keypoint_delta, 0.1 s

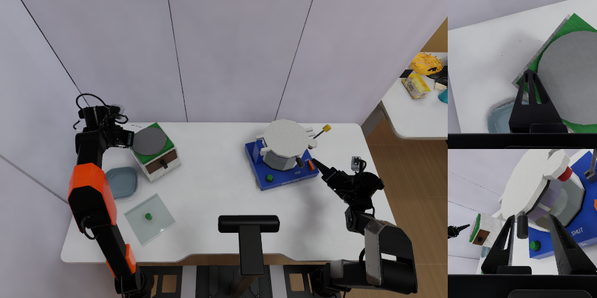R 333 767 428, -49 19 85, 57 81 15, 40. L -328 760 536, 15 75 65, 97 0 -23, 0. Camera 943, 2 85 53, 100 -2 0

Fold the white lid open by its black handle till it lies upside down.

R484510488502488501503497502 L500500500500500500500500500
